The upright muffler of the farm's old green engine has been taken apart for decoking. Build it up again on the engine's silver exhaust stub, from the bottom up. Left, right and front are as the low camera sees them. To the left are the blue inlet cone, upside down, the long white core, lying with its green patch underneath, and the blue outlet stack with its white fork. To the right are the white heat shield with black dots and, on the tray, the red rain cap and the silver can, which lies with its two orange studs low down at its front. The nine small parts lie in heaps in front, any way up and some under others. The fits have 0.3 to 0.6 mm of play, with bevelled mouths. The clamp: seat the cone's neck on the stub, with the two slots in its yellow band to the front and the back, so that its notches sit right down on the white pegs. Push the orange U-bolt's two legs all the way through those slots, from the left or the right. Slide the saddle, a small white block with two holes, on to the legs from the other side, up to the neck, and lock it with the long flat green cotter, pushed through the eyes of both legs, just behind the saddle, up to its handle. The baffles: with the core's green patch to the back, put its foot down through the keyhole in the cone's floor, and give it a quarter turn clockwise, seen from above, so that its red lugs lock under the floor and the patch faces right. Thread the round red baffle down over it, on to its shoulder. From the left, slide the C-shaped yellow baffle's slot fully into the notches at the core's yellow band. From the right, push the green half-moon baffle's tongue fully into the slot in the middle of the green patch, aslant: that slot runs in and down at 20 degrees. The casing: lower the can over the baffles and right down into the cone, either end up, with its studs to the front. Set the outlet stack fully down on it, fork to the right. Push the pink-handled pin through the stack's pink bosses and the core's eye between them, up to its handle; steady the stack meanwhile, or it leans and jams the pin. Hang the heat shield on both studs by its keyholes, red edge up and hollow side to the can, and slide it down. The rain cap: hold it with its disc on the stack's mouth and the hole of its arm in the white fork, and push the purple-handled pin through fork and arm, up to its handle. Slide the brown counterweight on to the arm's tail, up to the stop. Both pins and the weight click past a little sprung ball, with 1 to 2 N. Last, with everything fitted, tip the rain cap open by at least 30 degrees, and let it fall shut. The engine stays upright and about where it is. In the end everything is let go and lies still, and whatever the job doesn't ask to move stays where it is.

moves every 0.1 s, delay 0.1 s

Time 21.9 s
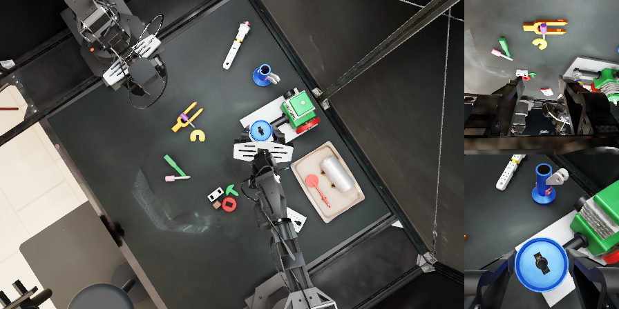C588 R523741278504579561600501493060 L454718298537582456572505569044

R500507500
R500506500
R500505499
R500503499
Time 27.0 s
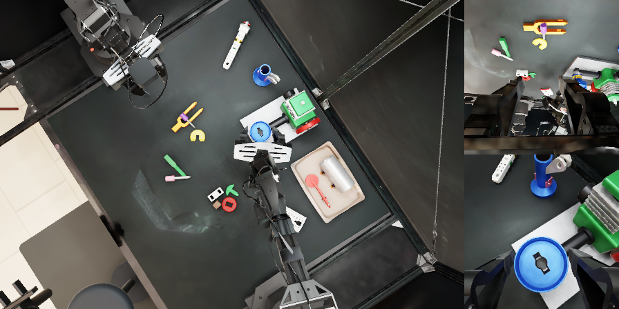C588 R523748278504579561600501492067 L455719298536583457572505569040

R498473478501505504500 L509530480512500512493
R497468472500509508500 L510537476514500513500
R496466466500519517500 L509545476515499514500
R497467463500527523500 L507549476516499514500
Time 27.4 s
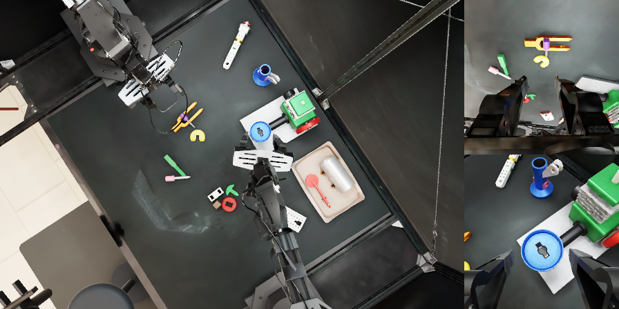C588 R523738270503579561597511481067 L458733291521594473570505571033

R496470459499532527500 L504550480515499512500
R497473458498533529500 L502549483514500511500
R498477455498534530500 L500536489510500507500
R499479455497534530500 L500523493507500505500
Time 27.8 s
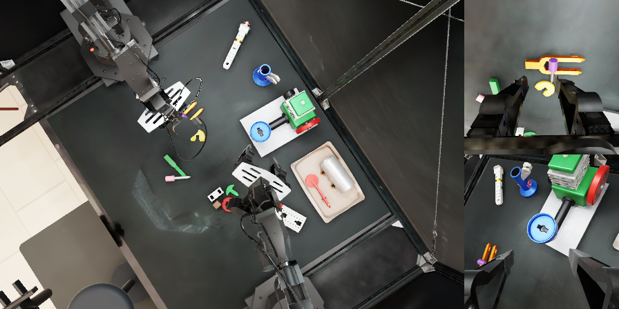C588 R521727255500580561571542444067 L459751285506599491568502573033

R498484454496533530500 L500509495503501501500
R499487454495533530500 L500501497
R499491453495534530500 L499497498
R500493452494534530500 L499496498
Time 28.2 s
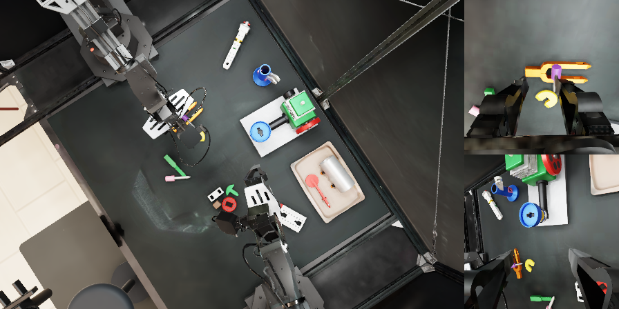C588 R520720240495580560521559422067 L459754284504600495569501573033

R500497452493533530500 L499496498
R501500453492533530500 L500496499
R501503453491533530500 L500497499
R500505453490533530500 L500497499
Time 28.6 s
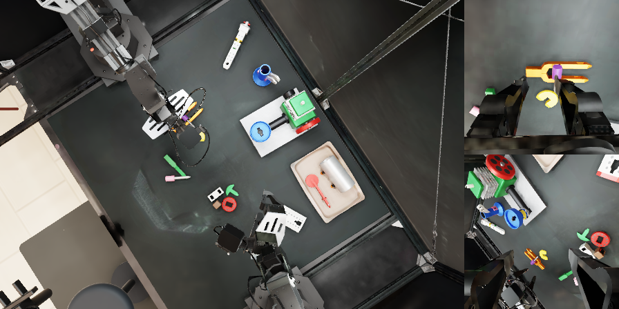C588 R520717225490581558471554421067 L458754284505600495569501573033

R500508453489533530500 L500497499
R500510454488533530500
R500513457488531527500
R499514460488528525500
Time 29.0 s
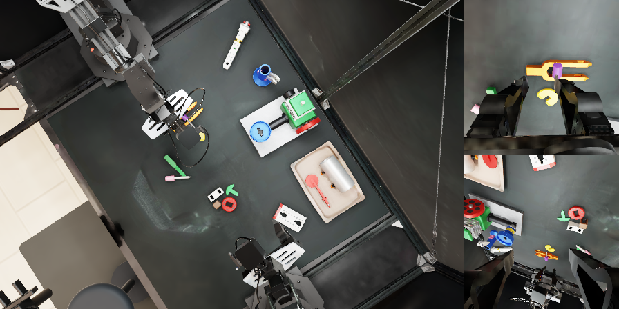C588 R519717208481581556420521443067 L458753284505600494569501572033

R499513470490520518500
R499512480492513512500
R500510490494506505500
R499508496496502501500
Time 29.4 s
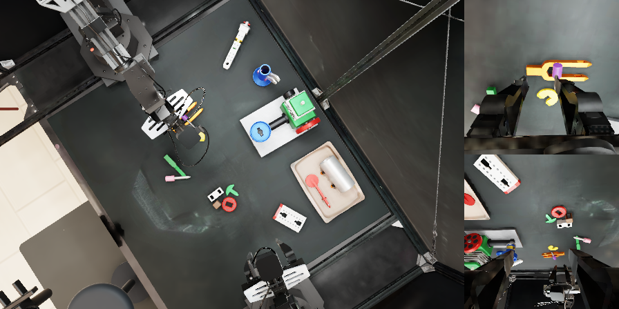C588 R519718200476580555409501459067 L458753284505600494569501572033

R499508499497501500500
R500508500497501499500
R499507500497501499500
R499507500497501500500
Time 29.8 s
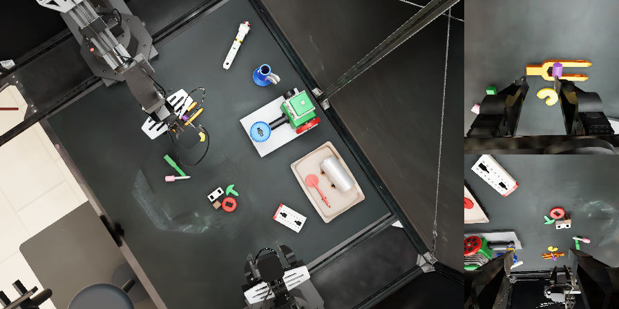C588 R519718200477581554409501459067 L459753284505600494569501572033

R499506500
R500504500
R500502500
hold
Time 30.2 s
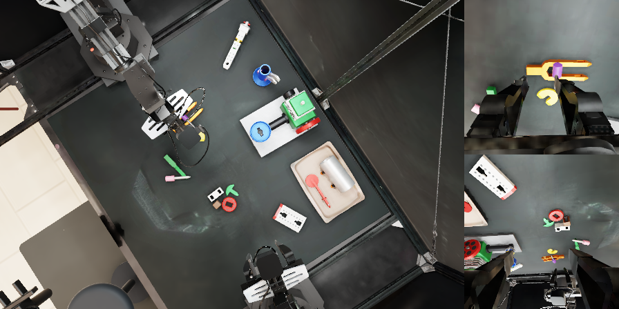C588 R518720199477582553409500459067 L459753284505600494569501572033

hold
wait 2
L505506503499499500500
L510511507
L512518510
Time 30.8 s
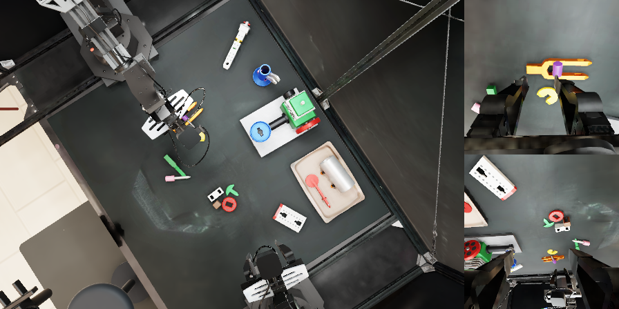C588 R518720199477582552409500460067 L460753283507599492569501572033

L510522513
L505521513502499501500
L501520511
L499519509
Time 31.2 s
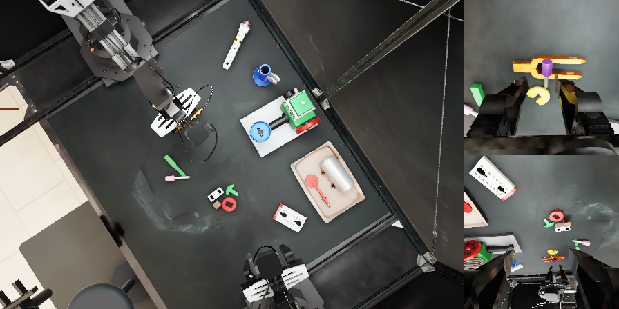C588 R518720199477582552409500460067 L464758285508599491568501573033

L499517508
L498513508
L497513508502500502500
L497514508
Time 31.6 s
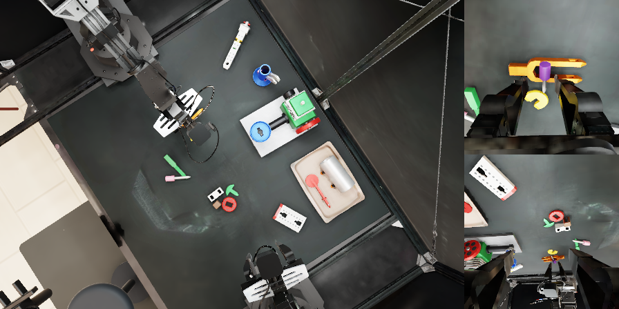C588 R518720199477582552409500460067 L465761285508599491568501573033

L496515508
L496513508
L496511507
L496511508
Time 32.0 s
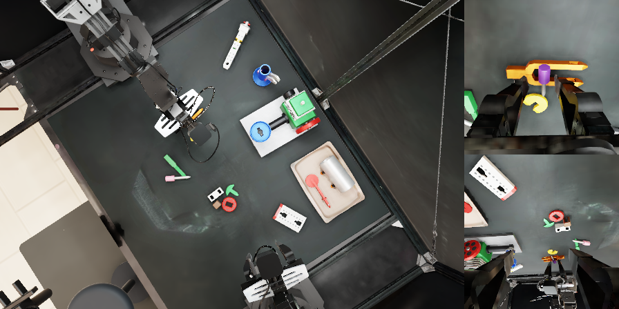C588 R518720199477582552409500460067 L465763285508599491568501573033

L495510508502500502500
L495508508
L495507508502500502500
L495507508502500502500
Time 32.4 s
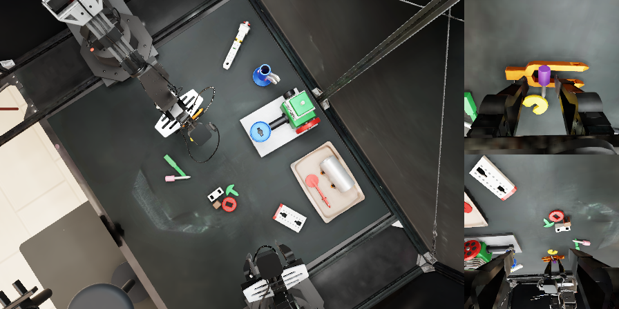C588 R518720199477582552409500460067 L465764285508599491568501573033

L495507508502500502500
L495507508502500502500
L497505506
L499503503
L498503503
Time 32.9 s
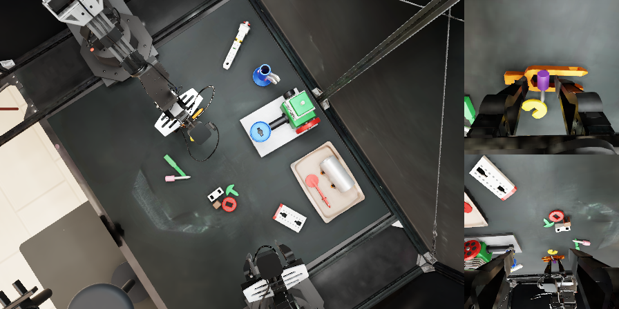C588 R518720199477582552409500460067 L465764286507599492568501574033

L499502502
L499502502
L499502502
L499502502
L499502502
L499502502
L499502502
L499502502
L499502502
L499502502
L499501502
L499499502
L498499502
L498499503
L499499502
hold
L499499502501500501466
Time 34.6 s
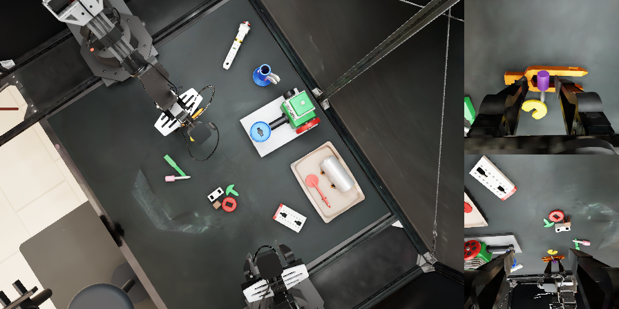C588 R518720199477582552409500460067 L464764286507599492568501573033

L499499502501500501466
L500500501500500500480
L501500499500500500486
L500500499500500500486
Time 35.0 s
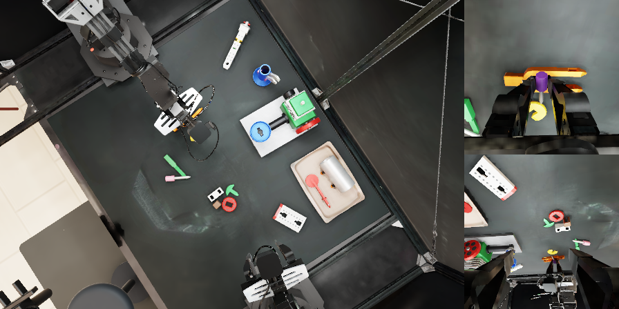C588 R518720199477582552409500460067 L464764287506600493568501574014

L501499499500500500486
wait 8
L502492498
L504484497
L519479488499497499490
L534475480498495498490
L552481473498492498490
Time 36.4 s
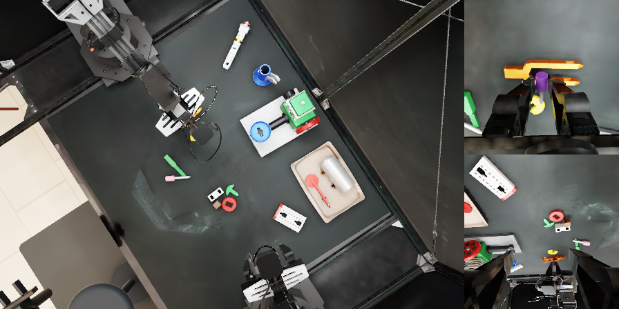C588 R519720199477582552409500460067 L469759285505600494566501575014

L562488470498491499490
L556497475498491499490
L546502481498493499490
L527508488499496499490
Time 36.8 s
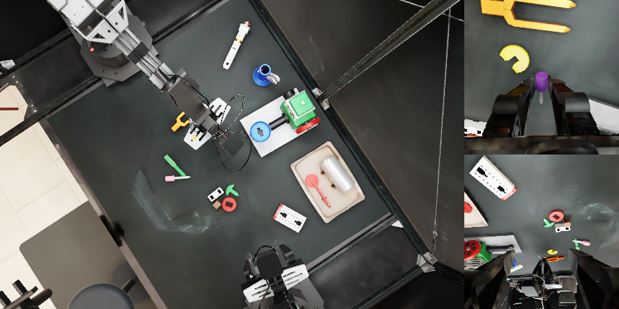C588 R519720199477582552409500460067 L485758278506600495560501580014

L515510492498498498490
L507510494
L505510495498499498490
L502508496
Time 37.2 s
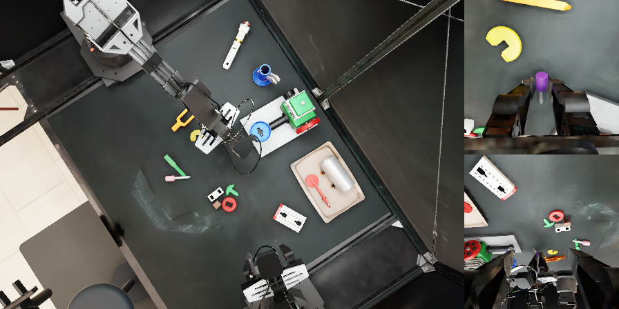C588 R519720199477582552409500460067 L490764275506600494558501582014

L501505498
hold
hold
L500497500
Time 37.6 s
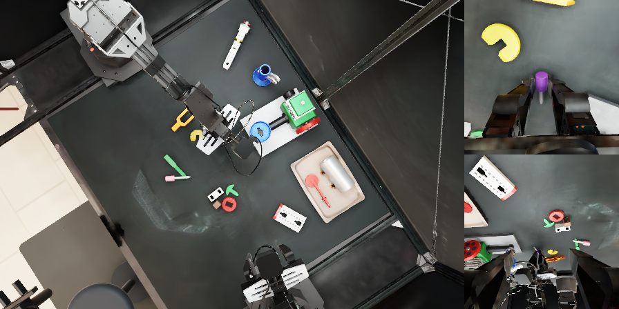C588 R519720199477582552409500460067 L491766275506600494558501582014

L500497500
L499498500
L499497499
L500497499
L501497499
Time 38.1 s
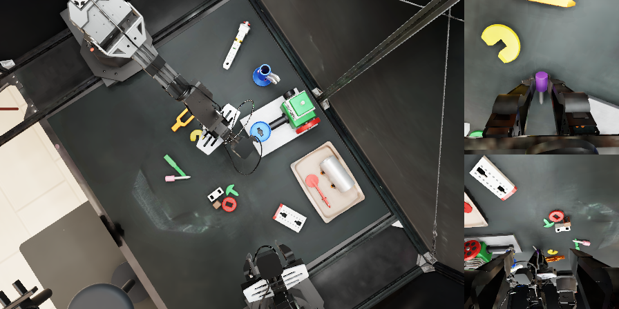C588 R519720199477582552409500460067 L491766275506600494557501582014

L501497499
L500498499
hold
hold
hold
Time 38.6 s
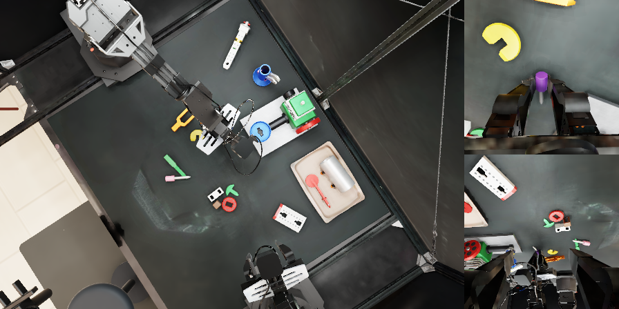C588 R519720199477582552409500460067 L491765275507600493557501582014

hold
L500500500500501500516
L500500500500500500516
L500500500500500500513
hold
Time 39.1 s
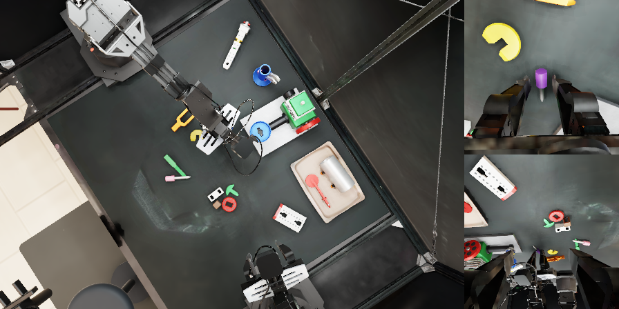C588 R519720199477582552409500460067 L491765275507600493557502582028

hold
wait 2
L499490500
L498481499500501500500
L494472497502507499500
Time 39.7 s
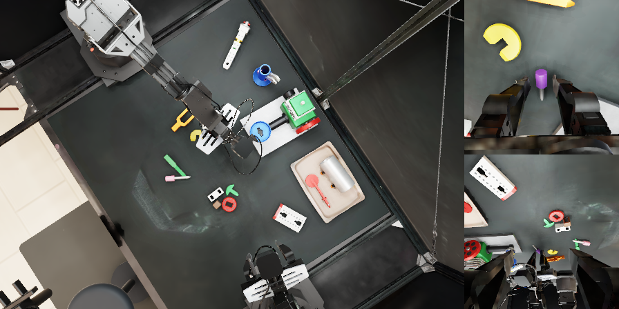C588 R519720199477582552409500460067 L490764275507600494557501582029

L492468494503512497500
L484471488507525495507
L477476485510534494507
L472484486513540495500
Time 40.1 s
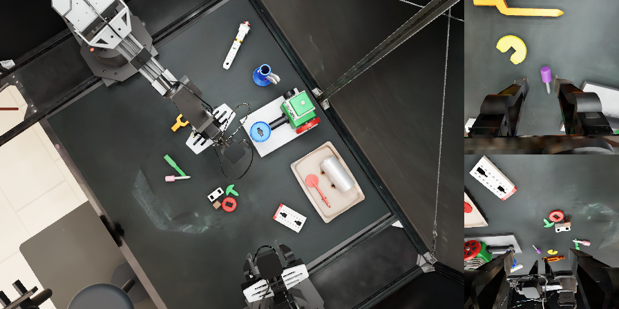C588 R519720199477582552409500460067 L486755275508600499572495570033

L469490489515543496500
L470496495518542497500
L469501500520541497500
L470504505522541498500
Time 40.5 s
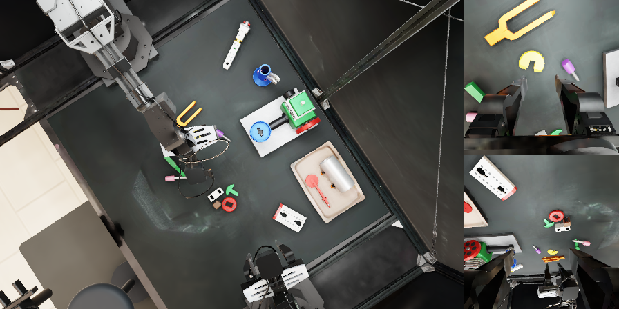C588 R519720199477582552409500460067 L474752272517598513597481516035

L470507507523541499500
L472510510525539499500
L474513513527538500500
L478514515527536500500
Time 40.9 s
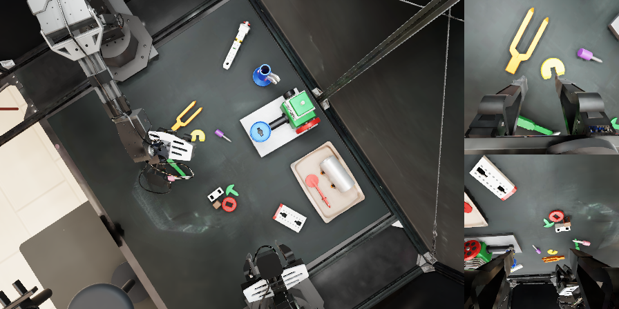C588 R519720199477582552409500460067 L464753275530591528591482462035

L481514517527533500500
L486512514521523500500
L491509511516515500500
L496507507509508500500
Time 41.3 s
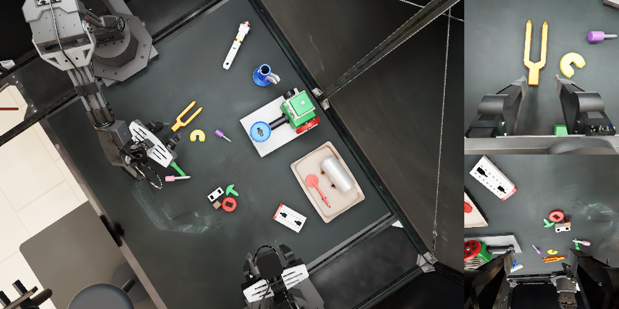C588 R519720199477582552409500460067 L459756278541584537573494432035

L499505505506503500500
L500505504504501500500
L500505504503501500500
L500505503503501500500
